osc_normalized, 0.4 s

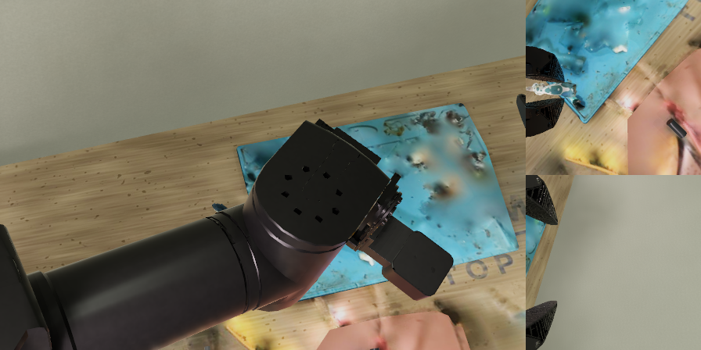R 483 -343 260, 94 24 -24, 25 -97 1, 92. L 482 -73 60, 22 2 -97, -52 85 -10, 19. Camera 162 94 761, 52 -20 -83, -37 -93 0

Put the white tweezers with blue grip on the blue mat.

[0.000, 0.000, 0.000, 0.000, 0.000, 0.000, -1.00, -0.051, -0.300, 0.005, -0.097, -0.068, -0.415, 1.00]
